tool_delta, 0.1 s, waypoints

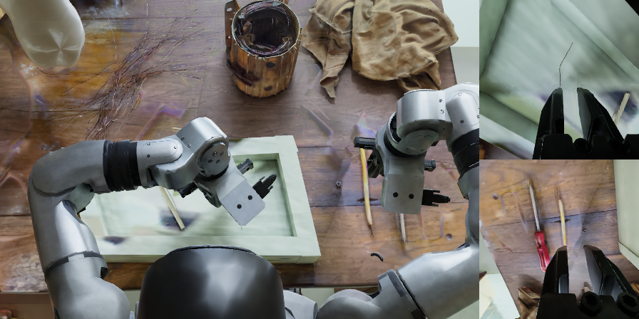R 222 723 235, 0 100 -7, -100 0 8, 18. L -9 783 212, 13 97 -18, -78 -1 -62, 15. Camera 857, 2 94 33, 100 -2 0

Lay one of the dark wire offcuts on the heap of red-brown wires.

R500501500501500499500 L500493502500499502499
